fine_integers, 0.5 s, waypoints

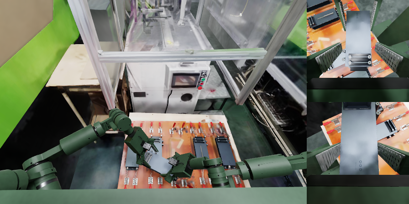R 367 -65 153, 21 43 -88, 89 -45 0, 81. L 401 2 191, -23 -46 -86, -89 45 0, 83. Base. Camera 113 4 984, 66 -1 -75, -1 -100 0
36729,-6523,15263,-23993,-14677,-6105,8121,40117,168,19089,13951,-22662,3846,8270,0,0,0

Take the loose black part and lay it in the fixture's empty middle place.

45513,-8189,11945,-27425,-8809,-7554,3986,40120,182,19084,13964,-22641,3826,8520,0,0,5
